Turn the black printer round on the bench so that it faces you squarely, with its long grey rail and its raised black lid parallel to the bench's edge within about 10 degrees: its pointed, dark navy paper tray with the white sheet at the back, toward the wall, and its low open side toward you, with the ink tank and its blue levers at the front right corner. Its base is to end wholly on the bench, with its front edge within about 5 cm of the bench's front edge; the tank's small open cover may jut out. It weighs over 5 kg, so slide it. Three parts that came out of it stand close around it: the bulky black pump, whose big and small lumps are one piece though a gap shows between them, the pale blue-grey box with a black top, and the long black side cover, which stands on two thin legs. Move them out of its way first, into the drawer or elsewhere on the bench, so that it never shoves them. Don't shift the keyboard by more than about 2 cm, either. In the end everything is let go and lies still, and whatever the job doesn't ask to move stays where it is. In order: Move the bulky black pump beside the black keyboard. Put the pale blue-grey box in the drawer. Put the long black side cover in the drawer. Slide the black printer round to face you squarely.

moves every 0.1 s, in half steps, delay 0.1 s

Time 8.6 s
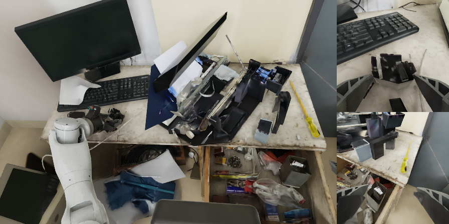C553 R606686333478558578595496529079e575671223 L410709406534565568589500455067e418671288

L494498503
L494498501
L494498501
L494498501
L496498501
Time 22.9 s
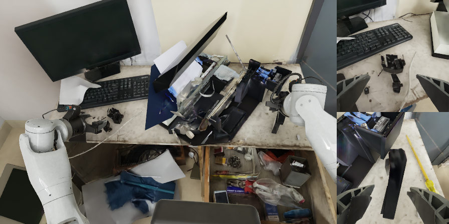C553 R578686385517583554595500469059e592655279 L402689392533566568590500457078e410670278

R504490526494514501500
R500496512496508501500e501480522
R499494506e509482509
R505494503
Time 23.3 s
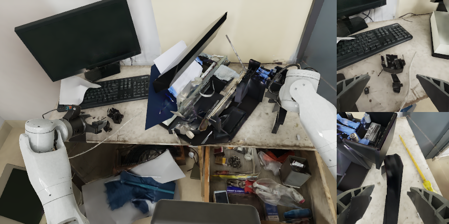C553 R579685388520584550593499463059e590651285 L402689392533566568590500457078e410670278

hold
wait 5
R501516506500502502500
R506532513500504502500
R511544517e507486507
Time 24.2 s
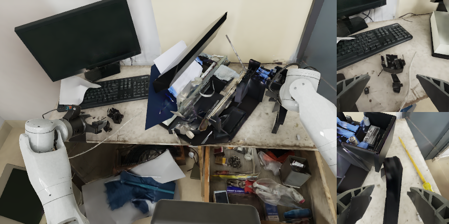C553 R579687390520584551592501462059e591650286 L402689392533566568590500457078e410670278

R511550519498504500500e507482509
R517534518
R510526515
R503514510500500500460
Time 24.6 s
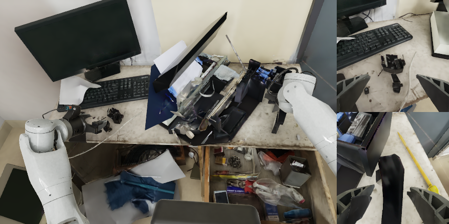C553 R581695394521584550592501461059e591648288 L402689392533566568590500457078e410670278

R503508504500500498460e509486503
R502502502502500498467e510486502
R504500499500500498478
R504500499500500500478
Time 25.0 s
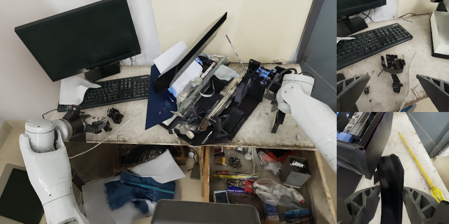C553 R581696395521584550592500460035e591647288 L402689392533566568590500457078e410670278

R502500500500500500478
hold
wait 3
R501490480
R502478461
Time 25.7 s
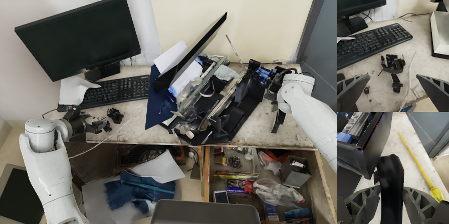C553 R581695393521584550592500460035e594646286 L402689392533566568590500457078e410670278

R496468432500488500490
R488466407500478500490
R478468396502460500490e580446403
R468472396502446500490e580422399
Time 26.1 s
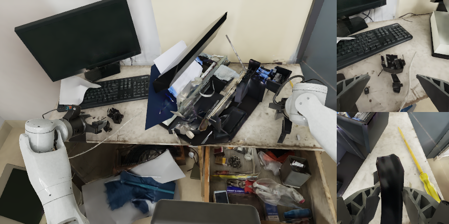C553 R578688377511584553597502476035e604641273 L402689392533566568590500457078e410670278

R458482387499442496490
R440492386497444496490
R421506391498450498490
R411516396500456498490
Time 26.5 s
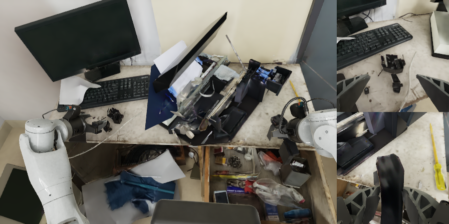C553 R566686355491584554599500517035e614628256 L402689392533566568590500457078e410670278

R403522395498456500490
R401524396496456501490
R406530399498458500490
R406538401498456502490
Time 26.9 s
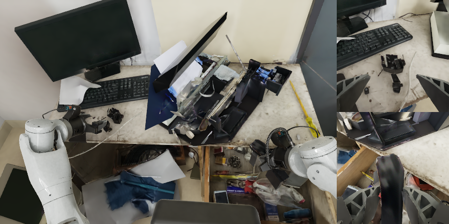C553 R547690335475583549589499546035e616623249 L402689392533566568590500457078e410670278

R433578417496462503490
R458612440496468501490
R481630456494478501490
R493626471494484503490
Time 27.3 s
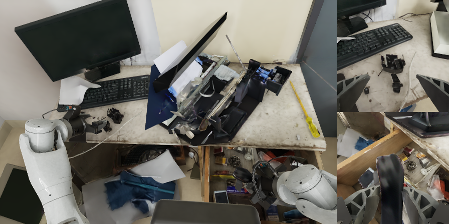C553 R537709324464583542574498567035e615627248 L402689392533566568590500457078e410670278

R501608482496492501490e488538514
R502590490
R502560498
R500542498
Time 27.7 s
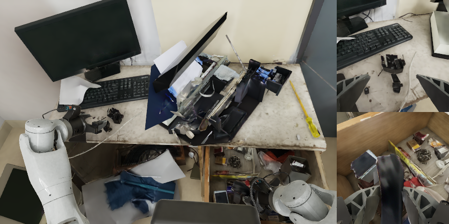C553 R538728321463584540572499569035e613634250 L402689392533566568590500457078e410670278

R496522499
R496508499
hold
hold
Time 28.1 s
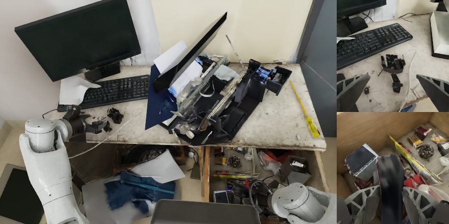C553 R538730321463584539572500569035e612636251 L402689392533565568590500457078e410670278

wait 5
R500502498
R500504498
R500506500
R500506500
R500506500
R500506500
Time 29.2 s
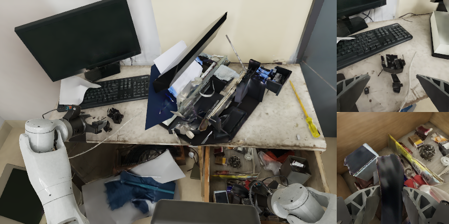C553 R538731321463584539572500569035e612636251 L402689392533565568590500457078e410670278

R500500500
R500500500
hold
hold
R500500500500500500518
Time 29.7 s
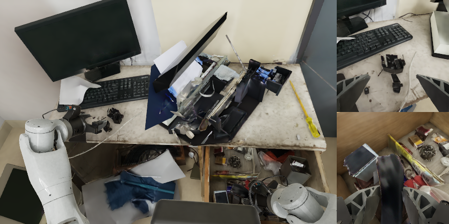C553 R538732322462584539572500569035e612637251 L402689392533565568590500457078e410670278

R500500500500500500518
R500500500500500500514
hold
hold
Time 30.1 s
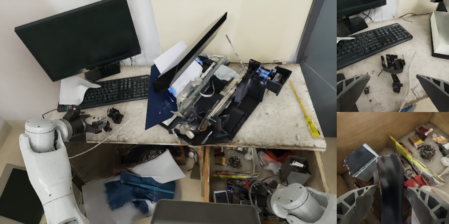C553 R538732322462584539572500569051e612637251 L402689392533565568590500457078e409670278

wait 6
Le476490486
Le453476473
L497508494e445468468
L501508496e443462470
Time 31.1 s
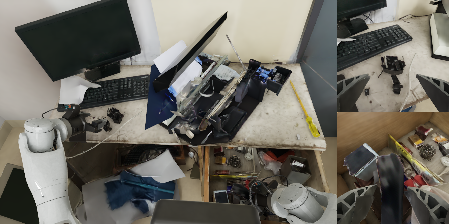C553 R538732322462584539572500569051e612637251 L402687392534564569590499456078e404667275

L495510497e437452471
L489512496497498507500e433442472
L489514494497498507500e433436474
L493512495e434428478
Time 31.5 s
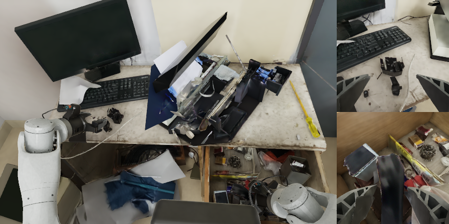C553 R538732322462584539572500569051e612637251 L402688392533564569590501456078e394660271

L498508498e430416480
L498506498e425402483
L497510496
L497510494
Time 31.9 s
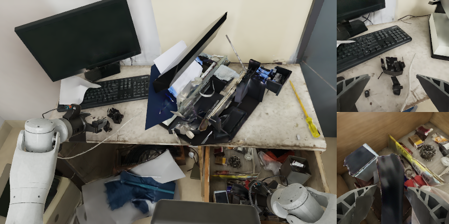C553 R538732322462584539572500569051e612637251 L402688392533565568589502455078e388652269

Le471454496
L498496502e471454496
L498504498
hold
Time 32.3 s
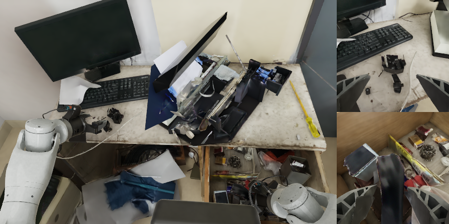C553 R538732322462584539572500569051e612637251 L402689391533566568590501456078e385648268

hold
hold
hold
hold
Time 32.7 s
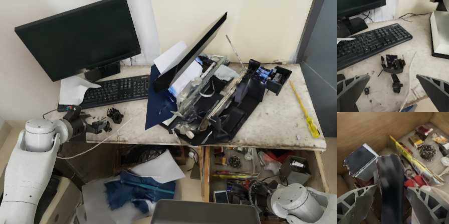C553 R538732322462584539572500569051e612637251 L402689392533565568590501456078e384647268

hold
hold
R502480498 L517492491502502498500
R504458497 L533484481504504497500
